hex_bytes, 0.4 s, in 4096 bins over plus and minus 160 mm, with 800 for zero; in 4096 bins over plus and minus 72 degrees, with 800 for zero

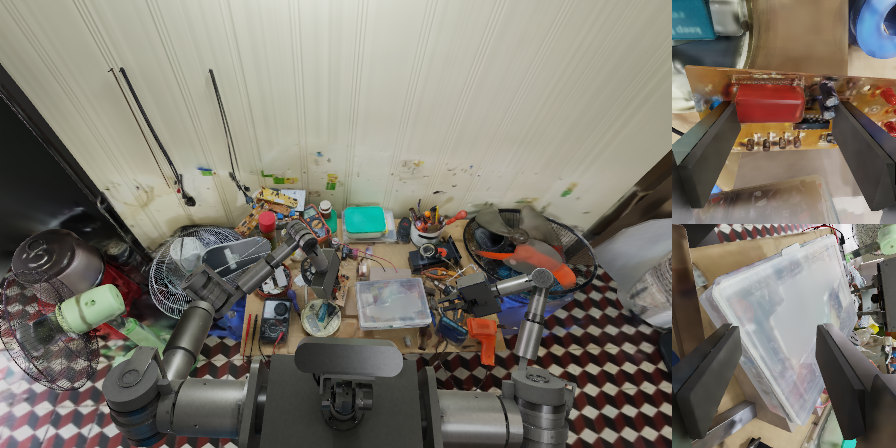R 386 1128 436, -81 58 -6, -56 -74 36, 34. L 32 1227 529, 30 95 -8, 25 0 97, 44. Camera 1330, 2 83 55, 100 -3 0

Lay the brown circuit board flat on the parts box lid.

8008008008008008008FE7AB7E77017EF7FE7D2877
